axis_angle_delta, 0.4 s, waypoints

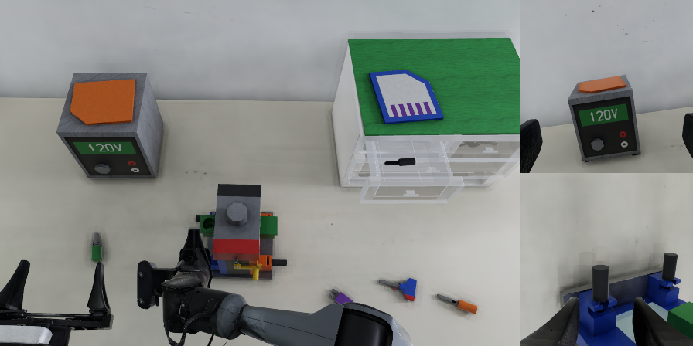R 261 128 74, 54 6 -84, 84 -2 54, 36. L 187 297 262, 100 1 6, 1 -99 -12, 99. Camera 4 4 865, 51 0 -86, 1 -100 0

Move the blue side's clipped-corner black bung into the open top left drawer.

right position: 2.0 0.8 -4.2; rotation: 0.59 -0.58 0.56 2.1; gripper: 3.6
left position: 0.0 0.0 0.0
